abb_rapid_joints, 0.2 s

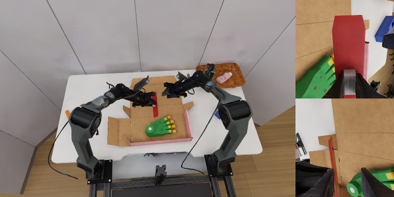R joints 13 104 -72 47 56 -7, 350 -80 185, 6 68 -73, -5 -73 -68, 33. L joints -25 109 -67 -62 47 16, 313 -3 163, 2 -73 -68, 1 -68 73, 13. Camera -147 23 1051, 48 0 -88, -4 -100 -2
T_ROB_R: MoveAbsJ [12.9,104.2,-71.8,47.5,55.7,-6.5], vmax, fine, tool0;
T_ROB_R: g_MoveTo 32.8;
T_ROB_L: MoveAbsJ [-25.1,109.4,-66.7,-62.4,47.3,15.9], vmax, fine, tool0;
T_ROB_L: g_MoveTo 13.4;

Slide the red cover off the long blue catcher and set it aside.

T_ROB_R: MoveAbsJ [15.7,106.2,-76.2,45.1,56.7,-4.5], vmax, fine, tool0;
T_ROB_R: g_MoveTo 32.2;
T_ROB_L: g_MoveTo 0.0;
